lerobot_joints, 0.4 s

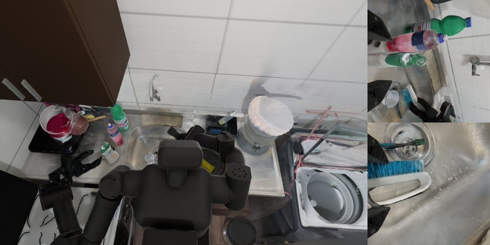R joints -59 -10 97 -61 -62 35 1, 449 64 62, 21 38 -90, 87 -50 0, 68. L joints 50 19 58 -112 28 7 -68, 227 481 344, 76 -44 -47, -50 -86 0, 66. Camera -188 -29 1452, 52 2 -85, 7 -100 2
{"right_j1.pos": -58.5, "right_j2.pos": -10.0, "right_j3.pos": 97.3, "right_j4.pos": -60.6, "right_j5.pos": -61.7, "right_j6.pos": 34.8, "right_j7.pos": 1.1, "right_grip.pos": 66, "left_j1.pos": 49.9, "left_j2.pos": 19.4, "left_j3.pos": 57.8, "left_j4.pos": -112.4, "left_j5.pos": 27.7, "left_j6.pos": 7.0, "left_j7.pos": -68.5, "left_grip.pos": 64}

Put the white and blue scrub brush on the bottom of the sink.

{"right_j1.pos": -58.5, "right_j2.pos": -9.9, "right_j3.pos": 97.3, "right_j4.pos": -60.5, "right_j5.pos": -61.7, "right_j6.pos": 34.8, "right_j7.pos": 1.1, "right_grip.pos": 84, "left_j1.pos": 49.9, "left_j2.pos": 19.4, "left_j3.pos": 57.8, "left_j4.pos": -112.4, "left_j5.pos": 27.7, "left_j6.pos": 7.0, "left_j7.pos": -68.5, "left_grip.pos": 64}
